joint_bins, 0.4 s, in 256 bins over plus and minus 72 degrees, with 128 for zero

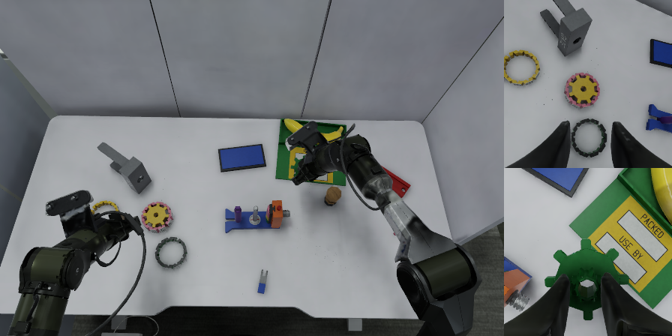R joints 23 113 -91 4 51 -22, 435 -110 163, 33 21 -92, 66 -75 6, 22. L joints -2 52 -49 -1 54 -24, 243 288 263, 58 -3 -81, 29 -93 24, 30. Camera 17 27 952, 46 0 -89, 3 -100 2

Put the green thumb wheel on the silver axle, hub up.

146 134 119 132 141 114 0 128 128 128 128 128 128 78
